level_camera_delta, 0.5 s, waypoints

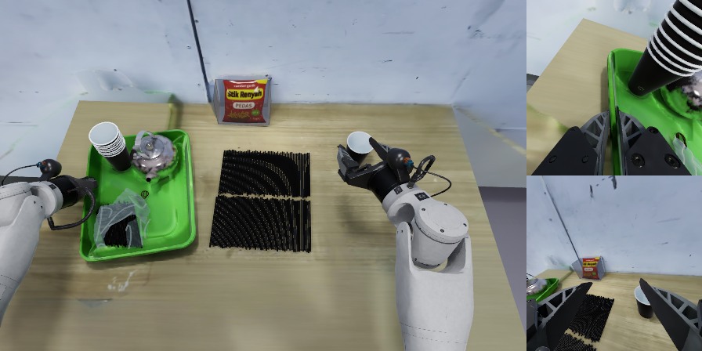R 206 620 434, -31 27 91, 95 17 27, 82. L -457 796 441, 11 74 66, 97 -23 10, 10. Camera 832, 0 87 50, 100 0 0

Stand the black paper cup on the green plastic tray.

R511559536456503483500 L500500500500500500490
